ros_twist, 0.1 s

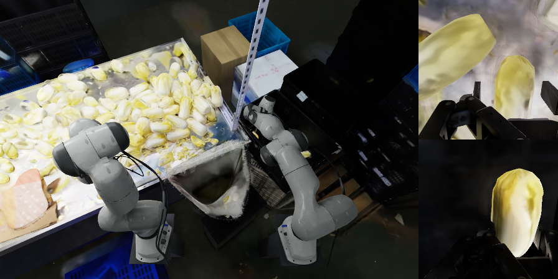R 689 -218 -187, -15 21 -97, -54 80 26, 46. L 307 665 15, -1 0 -100, -80 60 1, 74. Camera -174 44 1228, 50 3 -87, 1 -100 -3

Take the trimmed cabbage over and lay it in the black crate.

right_twist: {linear: {x: 0.000, y: 0.000, z: 0.000}, angular: {x: 0.00, y: 0.00, z: 0.00}}
right_gripper: {position: 0.072}
left_twist: {linear: {x: 0.000, y: 0.000, z: 0.000}, angular: {x: 0.00, y: 0.00, z: 0.00}}
left_gripper: {position: 0.034}
